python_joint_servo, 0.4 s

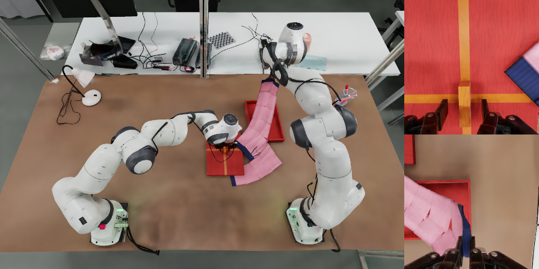R joints 35 39 -36 -71 23 105 -93, 724 -392 282, 5 1 -100, 100 4 5, 12. L joints -47 56 -19 -73 18 125 -69, 368 -119 41, -1 -1 -100, 0 -100 1, 50. Camera -145 21 1271, 45 0 -89, -1 -100 0
right.servo_j([0.603, 0.680, -0.635, -1.235, 0.398, 1.836, -1.615])
right.gripper.move(0.012)
left.servo_j([-0.828, 0.979, -0.331, -1.273, 0.319, 2.179, -1.198])
left.gripper.move(0.050)

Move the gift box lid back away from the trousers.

right.gripper.move(0.000)
left.servo_j([-0.839, 0.990, -0.323, -1.253, 0.324, 2.168, -1.209])
left.gripper.move(0.000)
